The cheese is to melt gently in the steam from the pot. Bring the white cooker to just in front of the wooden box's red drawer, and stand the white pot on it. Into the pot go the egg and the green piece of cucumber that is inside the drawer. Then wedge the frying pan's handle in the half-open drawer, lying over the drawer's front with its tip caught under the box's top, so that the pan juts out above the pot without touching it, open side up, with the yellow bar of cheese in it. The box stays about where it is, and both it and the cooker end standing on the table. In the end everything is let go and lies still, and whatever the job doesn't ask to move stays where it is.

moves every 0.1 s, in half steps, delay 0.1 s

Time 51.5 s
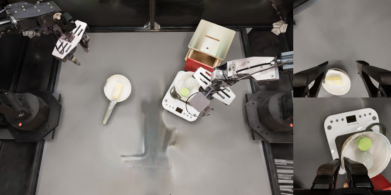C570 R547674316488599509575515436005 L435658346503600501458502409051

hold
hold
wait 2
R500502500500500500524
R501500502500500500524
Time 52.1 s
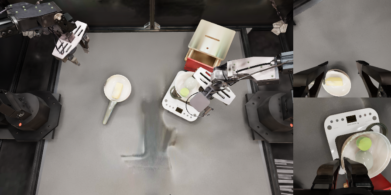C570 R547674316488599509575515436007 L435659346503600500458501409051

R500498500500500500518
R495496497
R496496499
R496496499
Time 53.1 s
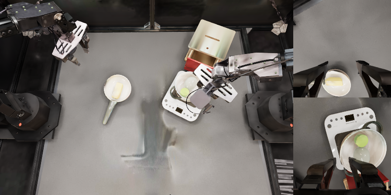C570 R546668317490599509575514435028 L435659346503600500458501409051

R424452496
R415474494
R438484494
R436490495501500504500
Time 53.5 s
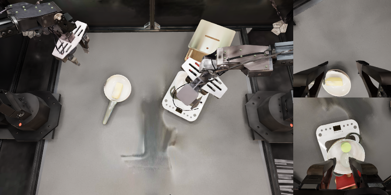C570 R535660316489599509575514436028 L435659346503600500458501409051

R427496497
R414500495
R432498496
R435500497
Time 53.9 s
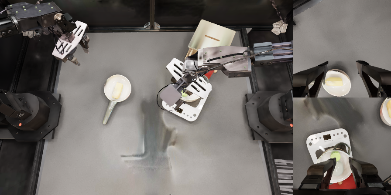C570 R523661316489599510575515436028 L435659346503600500458501409051

R426502495
R414502496
R436500495
R434498495
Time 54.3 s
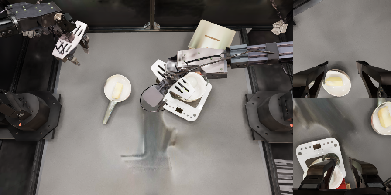C570 R511663316489599510575515436028 L435659346503600500458501409051

R426500495
R414502495503500503500
R436496495
R436498495
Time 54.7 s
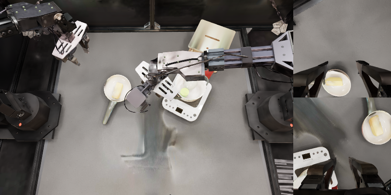C570 R500665317489599511575515436028 L435659346503600500458501409051

R426500495
R415504494
R436496493
R447500494
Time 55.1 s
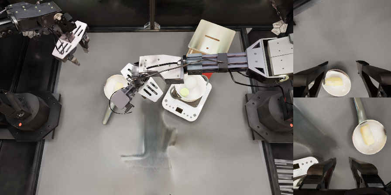C570 R488668317489599511575515435028 L435659346503600500458501409051

R450500493502500506500
R453500494502500506500
R459498495502500506500
R465494493
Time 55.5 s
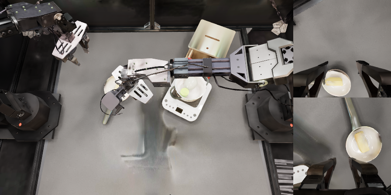C570 R481672317489599511575516435028 L435659346503600500458501409051

R474490495
R482490495
R488492495
R488494493
